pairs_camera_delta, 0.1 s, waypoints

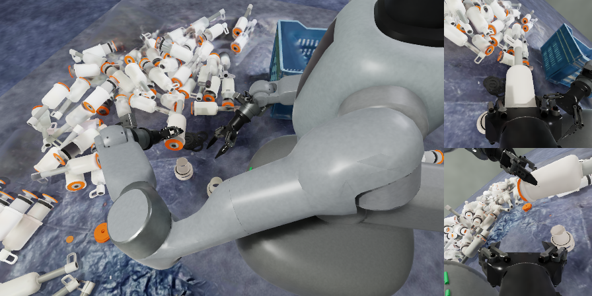R -40 17 1002, -65 76 2, -38 -34 86, 96. L -174 -53 975, 39 -13 91, 87 -29 -41, 65. Camera 1028, 0 -58 -81

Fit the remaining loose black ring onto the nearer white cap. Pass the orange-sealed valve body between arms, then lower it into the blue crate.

R: position x=-9 y=-28 z=-4 rotation rx=-15.3 ry=+10.9 rz=+14.6 grip=-1 | L: position x=+0 y=-1 z=+0 rotation rx=-0.1 ry=-0.1 rz=+0.0 grip=-15
